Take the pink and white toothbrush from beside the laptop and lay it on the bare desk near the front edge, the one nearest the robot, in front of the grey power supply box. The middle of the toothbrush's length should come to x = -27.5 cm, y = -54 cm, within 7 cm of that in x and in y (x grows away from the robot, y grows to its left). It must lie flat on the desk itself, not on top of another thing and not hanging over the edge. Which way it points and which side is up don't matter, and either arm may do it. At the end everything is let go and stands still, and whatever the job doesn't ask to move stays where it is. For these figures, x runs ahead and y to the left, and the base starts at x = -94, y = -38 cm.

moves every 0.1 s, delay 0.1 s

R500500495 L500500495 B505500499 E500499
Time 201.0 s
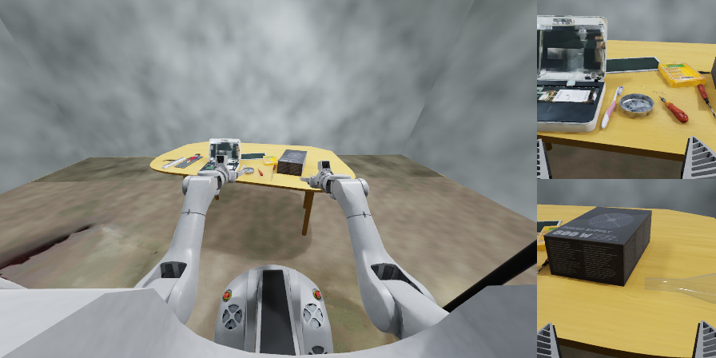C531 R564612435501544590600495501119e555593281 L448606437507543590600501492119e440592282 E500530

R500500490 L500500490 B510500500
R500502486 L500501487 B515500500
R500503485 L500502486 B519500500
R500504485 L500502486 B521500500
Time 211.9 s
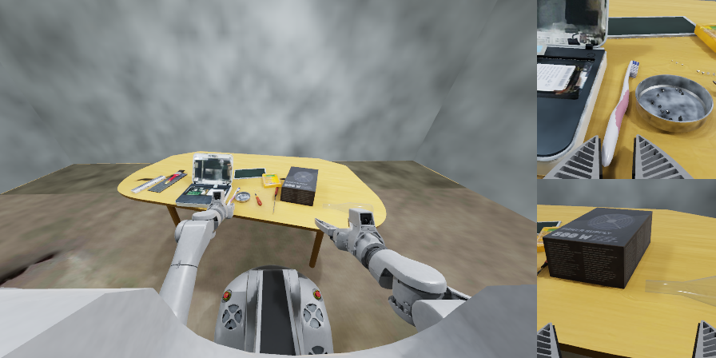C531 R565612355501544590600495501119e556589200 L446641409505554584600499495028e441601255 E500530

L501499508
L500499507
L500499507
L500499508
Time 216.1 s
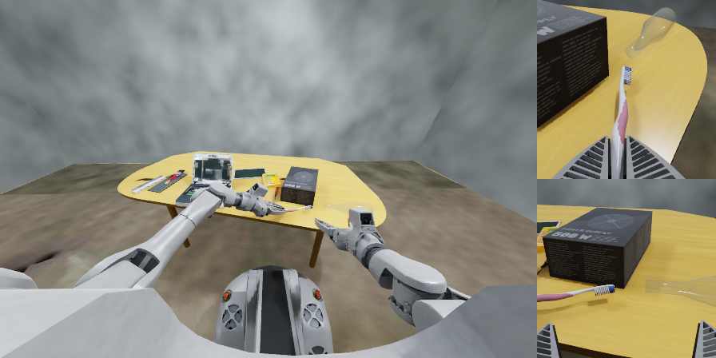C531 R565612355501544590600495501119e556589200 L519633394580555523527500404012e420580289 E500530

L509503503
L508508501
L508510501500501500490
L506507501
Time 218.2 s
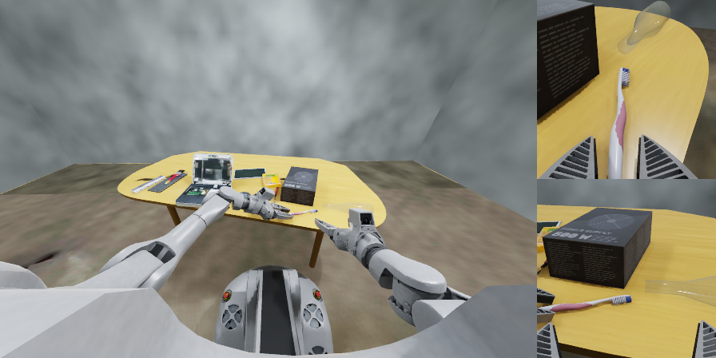C531 R565612355501544590600495501119e556589200 L527640396582554519522500403036e426579294 E500530

L491480498
L483460496
L479450493
L480451491
L488471494
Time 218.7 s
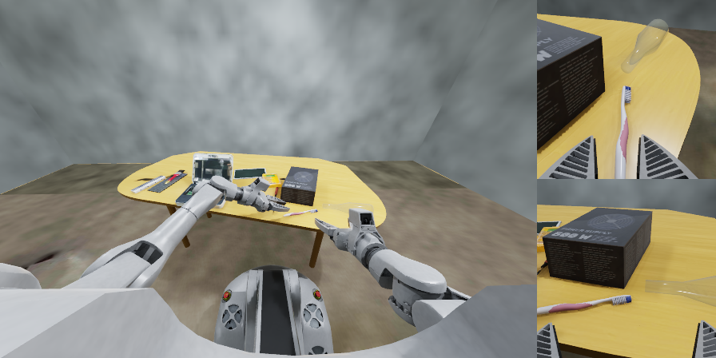C531 R565612355501544590600495501119e556589200 L521625395582554520523500403036e421578292 E500530

L497491496
L501499497
L502498497e498496502
L502498497
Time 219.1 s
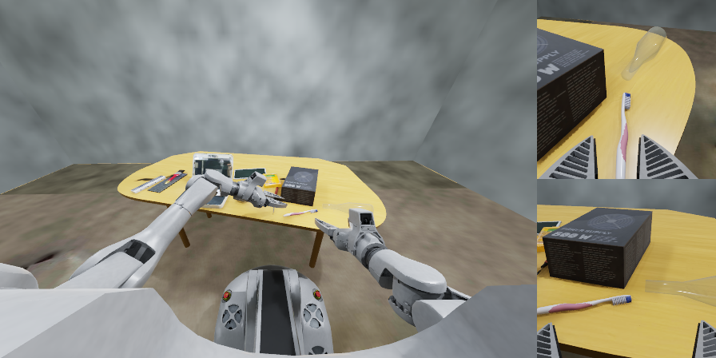C531 R565612355501544590600495501119e556589200 L518621394582554520523500403036e418576291 E500530

L500498500
L501498500
hold
hold
hold
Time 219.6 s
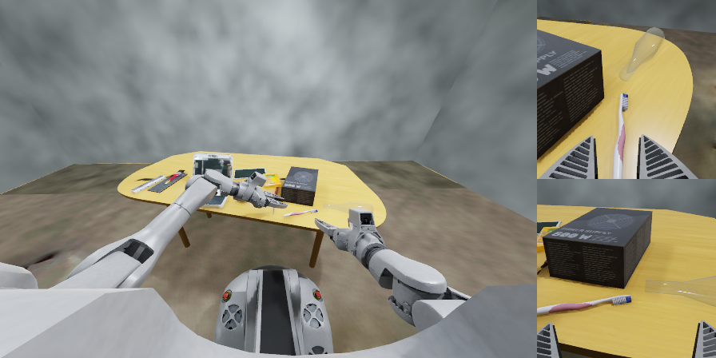C531 R565612355501544590600495501119e556589200 L518621393582554519523500403036e417576291 E500530

hold
hold
hold
hold
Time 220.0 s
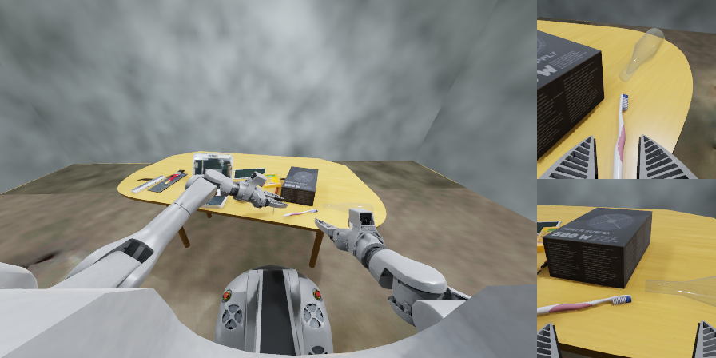C531 R565612355501544590600495501119e556589200 L519620393582554519523500403036e417576291 E500530

hold
hold
hold
hold
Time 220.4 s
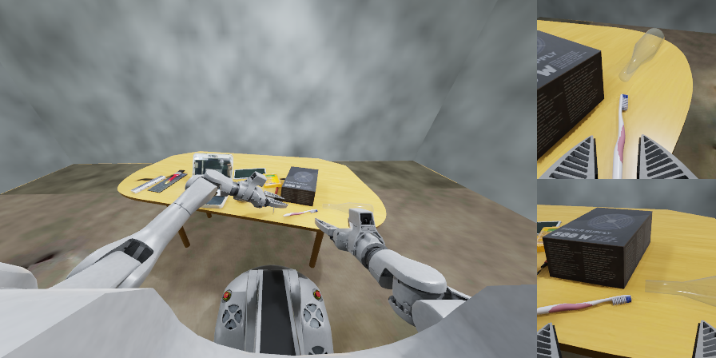C531 R565612355501544590600495501119e556589200 L519620393582554519523500403036e417576291 E500530

done
